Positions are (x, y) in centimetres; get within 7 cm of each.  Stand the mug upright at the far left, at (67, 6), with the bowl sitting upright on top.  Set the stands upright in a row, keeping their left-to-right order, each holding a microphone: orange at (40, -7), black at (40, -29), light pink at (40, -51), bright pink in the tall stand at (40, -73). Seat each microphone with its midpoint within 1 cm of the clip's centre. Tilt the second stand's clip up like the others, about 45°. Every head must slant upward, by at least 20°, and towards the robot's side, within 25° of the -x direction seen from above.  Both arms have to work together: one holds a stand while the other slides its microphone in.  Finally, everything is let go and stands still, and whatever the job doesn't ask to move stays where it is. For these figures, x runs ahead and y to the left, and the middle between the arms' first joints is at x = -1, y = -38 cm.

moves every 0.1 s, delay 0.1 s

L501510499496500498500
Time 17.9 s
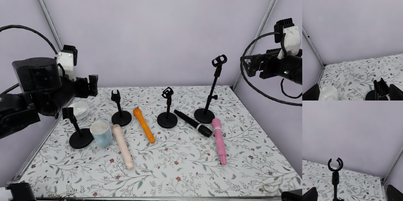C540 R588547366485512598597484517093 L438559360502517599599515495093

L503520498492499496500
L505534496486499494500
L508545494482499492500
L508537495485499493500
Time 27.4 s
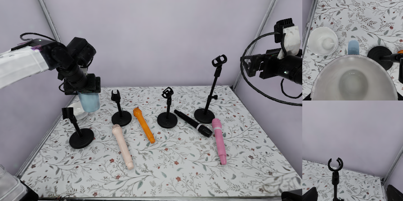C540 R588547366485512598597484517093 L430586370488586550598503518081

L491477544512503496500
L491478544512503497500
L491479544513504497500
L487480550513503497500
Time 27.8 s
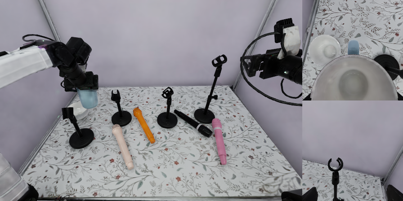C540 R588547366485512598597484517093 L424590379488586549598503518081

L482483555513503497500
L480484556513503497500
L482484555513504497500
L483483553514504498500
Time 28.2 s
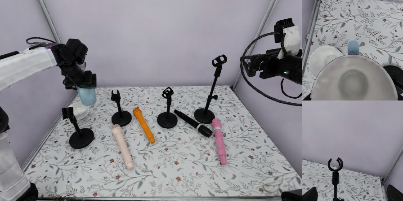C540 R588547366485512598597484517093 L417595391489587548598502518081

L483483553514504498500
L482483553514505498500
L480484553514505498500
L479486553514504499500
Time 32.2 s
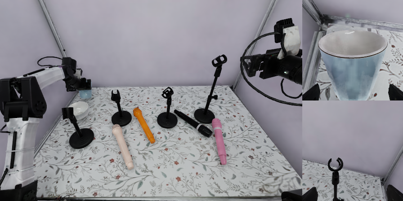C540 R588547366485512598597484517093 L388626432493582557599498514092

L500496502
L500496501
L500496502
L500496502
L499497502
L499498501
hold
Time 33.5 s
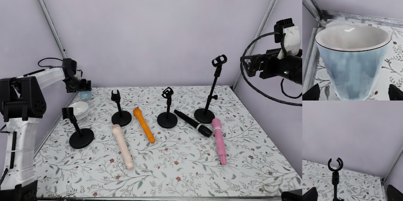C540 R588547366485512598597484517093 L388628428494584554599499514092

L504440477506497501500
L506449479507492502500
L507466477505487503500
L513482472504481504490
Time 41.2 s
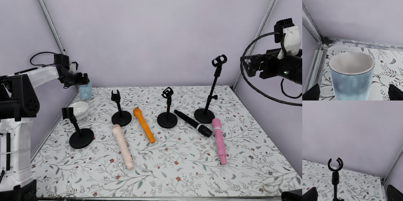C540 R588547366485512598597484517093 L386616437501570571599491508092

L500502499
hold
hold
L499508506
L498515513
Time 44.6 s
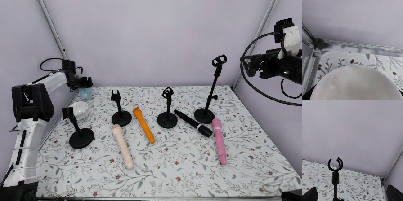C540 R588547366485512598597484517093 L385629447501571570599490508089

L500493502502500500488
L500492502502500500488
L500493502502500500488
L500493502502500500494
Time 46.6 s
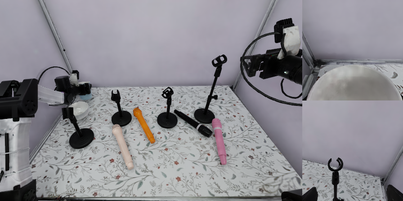C540 R588547366485512598597484517093 L388623439508529595600494494082

L502483497517505502500
L501486498516504502500
L500488498515504502500
L499492497514503502500
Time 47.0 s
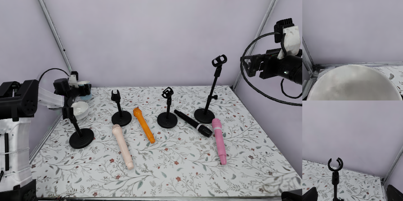C540 R588547366485512598597484517093 L389621438510522597599495491082

L499497497512503502500
L499500497511503502500
L500503497510503501500
L499504497509502501500
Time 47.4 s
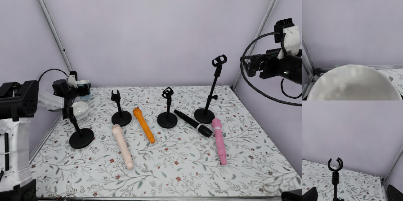C540 R588547366485512598597484517093 L389620437511516598599496489082

L499505497508502501500
L499503497508502501500
L499501498508502501500
L499501498507502501500
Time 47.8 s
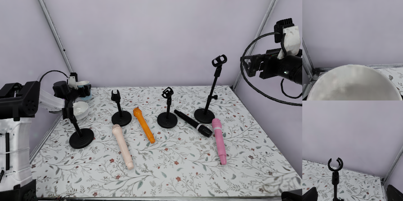C540 R588547366485512598597484517093 L389621437512515598599496489082

L499501498507502501500
L499501498507502501500
L498501498507501501500
L498500499506501501500
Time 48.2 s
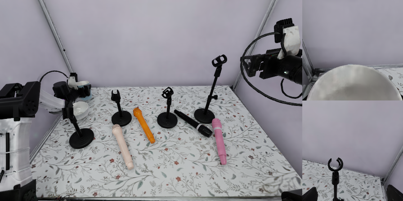C540 R588547366485512598597484517093 L389622436512514598599496488082

L499496499506501501500
L500496500504500501500
L500496500
L500496500
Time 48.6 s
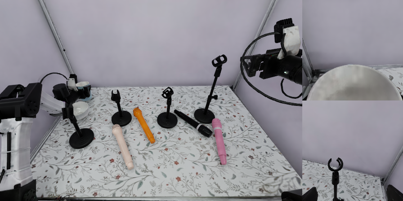C540 R588547366485512598597484517093 L388622436513510599599497487082

L500497500
L500497501
L500497501
L500497501
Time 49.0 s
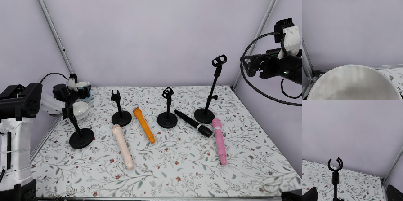C540 R588547366485512598597484517093 L388622436513509599599497487082

L500497500502500500500
L500497499
L500500499
L500504498
L500505498
L500506498
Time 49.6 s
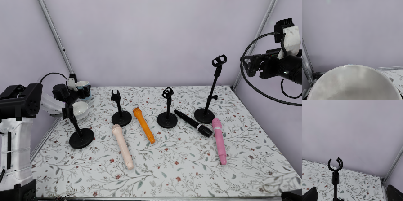C540 R588547366485512598597484517093 L388621436513507599599498487082

L500504499500500500514
L500503500500500500512
L500503500500500500510
L500514499495500499500
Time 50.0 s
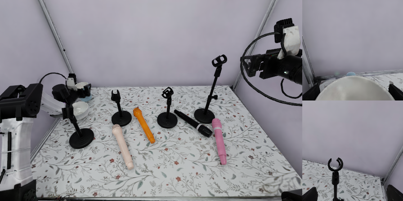C540 R588547366485512598597484517093 L388618436513502599599500487092

L500518500493500499500
L500518500493500499500
L500518500493500499500
L500517499493500499500
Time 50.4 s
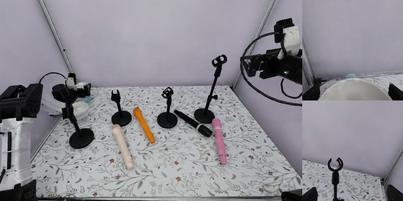C540 R588547366485512598597484517093 L388618436513503599599499487092

L500513499495500499500
L500509499497500499500
L500505500
L500504500
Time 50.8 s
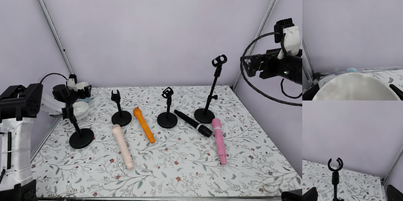C540 R588547366485512598597484517093 L388621436513506599599498487092

L500503500
hold
hold
L500497500
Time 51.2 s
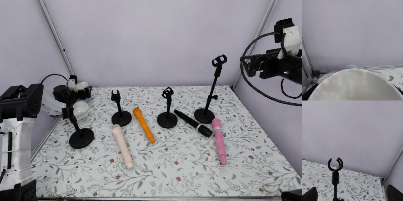C540 R588547366485512598597484517093 L388622436513508599599498487092

L500497500
L500497500
L500497500
L500497500
L500497500
L500497500
L500491496
L499485492499500500500
L498474485
L498459481
L498453482497499500500
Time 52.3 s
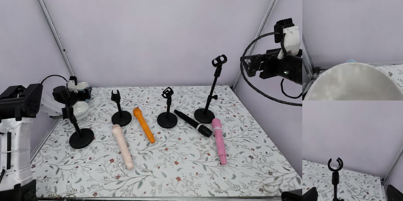C540 R588547366485512598597484517093 L388623433513510599599497487092

L499451486496499499500
L503464491489496498500
L505481493482493498500
L507493491476489497500
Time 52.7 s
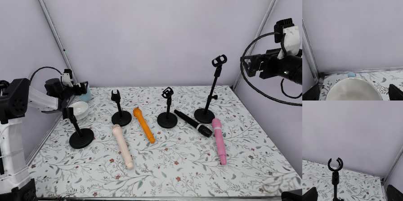C540 R588547366485512598597484517093 L388611430511513598599497489092

L510493489474486497500
L510486483476483497490
L506480475479479497490
L505484468480477498466
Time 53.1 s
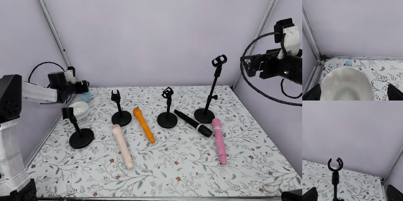C540 R588547366485512598597484517093 L391612427502536593600493501086

L507490463481475498472
L512498460481475499460
L514501457481474499471
L514503454482474499480
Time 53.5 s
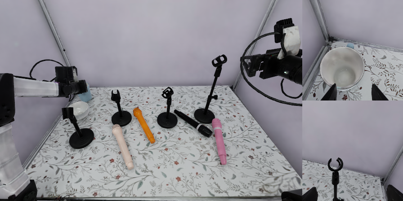C540 R588547366485512598597484517093 L396612418485554583598494521039

L511502452483474500495
L504496462489479501500
L503495464491481501500
L503493467492482502500
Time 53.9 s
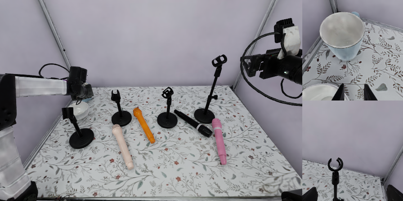C540 R588547366485512598597484517093 L402618407472567569592499538027

L504490472494485502500
L507488475495487502500
L505490476496488502500
L503491477496489502500
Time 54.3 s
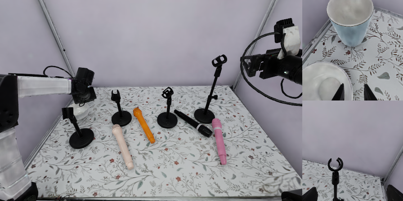C540 R588547366485512598597484517093 L405620400465572560588503548027

L502490481497491502500
L501490484498492502500
L501489487498493503500
L502490488498494503500
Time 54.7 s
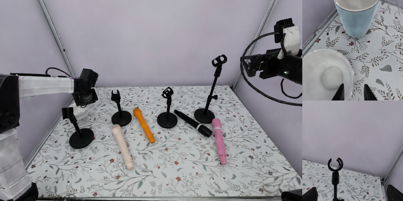C540 R588547366485512598597484517093 L407621396462575554584504554027

L503491488498494503500
L503493489498495504500
L503495489498496504500
L501494492498497504500
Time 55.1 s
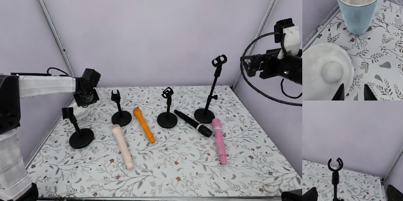C540 R588547366485512598597484517093 L409620393461576552583504556027

L499494493499497504500
L497494495499497504500
L497494495499497504500
L497494495499498504500
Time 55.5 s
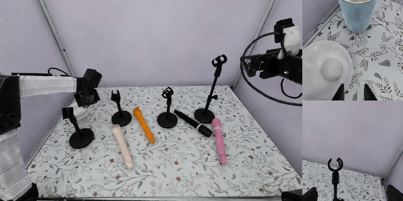C540 R588547366485512598597484517093 L410620393460576552582504557027

L497494495499498504500
L497495496499498504500
L498496497499499503500
L498497499
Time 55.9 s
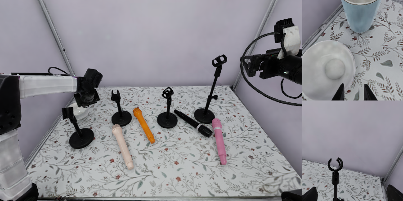C540 R588547366485512598597484517093 L409619392458575551581507558027

hold
hold
hold
hold
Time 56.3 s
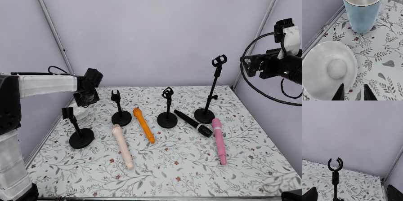C540 R588547366485512598597484517093 L409619392456575550581508558027

hold
L497506508501501499500
L494512515503501499500
L489520520
L487525522
L487523516
L490521513
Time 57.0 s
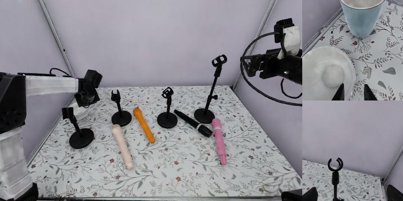C540 R588547366485512598597484517093 L406623396456573551580507559027

L493518511499503499500
L494520509499503499500
L495519506498503498500
L496516506498503498500
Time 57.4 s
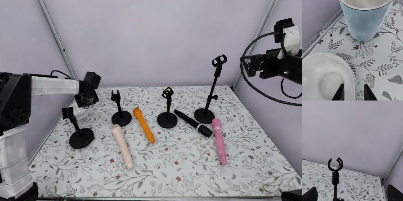C540 R588547366485512598597484517093 L404626399455573552580508559027

L497514505499502498500
L497516505498502498500
L497516505498502498500
L496514505498502498500
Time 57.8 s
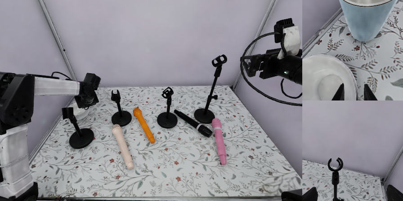C540 R588547366485512598597484517093 L402629400454573551580509559027

L496512506499502497500
L497509506500502497500
L499507506500502497500
L501506505500503497500
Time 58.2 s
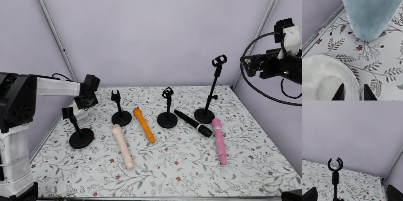C540 R588547366485512598597484517093 L401631400454574549580510560027

L502506504500503497500
L501506505500503497500
L501506504500502497500
L501506503
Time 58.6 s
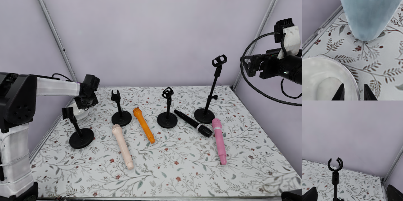C540 R588547366485512598597484517093 L401631401455574550580508559027

L501505501
L501503501
hold
hold
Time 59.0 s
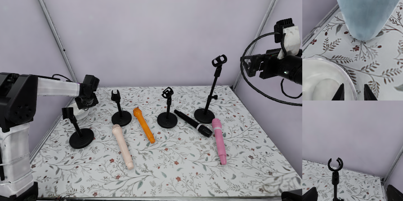C540 R588547366485512598597484517093 L401633401457575551581507558027

hold
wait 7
L499500499500500501494
L499500499500500501494
L499500499500500501488
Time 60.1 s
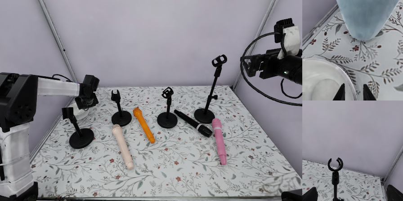C540 R588547366485512598597484517093 L401633401457575551581507558023

L500500499500500501489
L499500499500500501490
L500500499500500501493
L499500498500500501495
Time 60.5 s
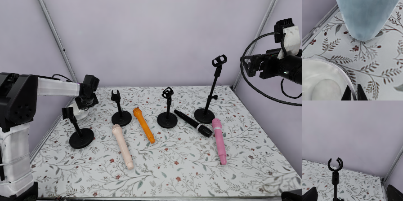C540 R588547366485512598597484517093 L401633401457575551581507558009

L499500498500500501495
L499500498500500501495
L499494496498500501504
L498488493496500501500
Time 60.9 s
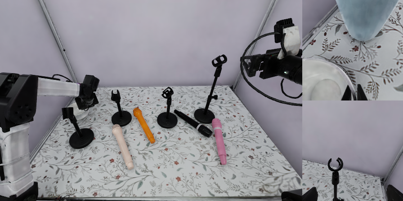C540 R588547366485512598597484517093 L401633402457575551581507558009

L500476493495503500500
L501464494494505499500
L505445499495513497500
L508426507498520495500
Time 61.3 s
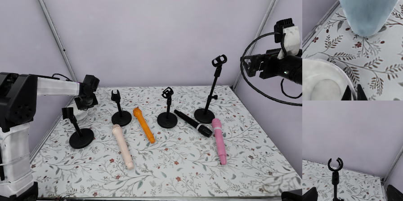C540 R588547366485512598597484517093 L401633399458579545583513554009

L508429510503518495500
L508422516506520496500
L510425518505523497500
L510429524504526497500
